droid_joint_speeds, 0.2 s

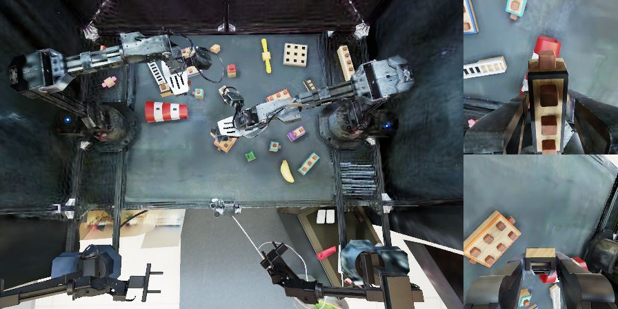R joints 9 6 13 -2 36 86, -80 21 156, -7 55 -83, -25 80 55, 31. L joints 14 -6 7 0 90 -5, 76 164 226, 0 3 -100, -95 -30 -1, 31. Camera -310 -5 1035, 19 -1 -98, -1 -100 1

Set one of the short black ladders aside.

[-0.06, 0.02, -0.01, -0.35, 0.40, 0.25, 0.71, 0.00, 0.00, 0.00, 0.00, 0.00, 0.00, 0.70]
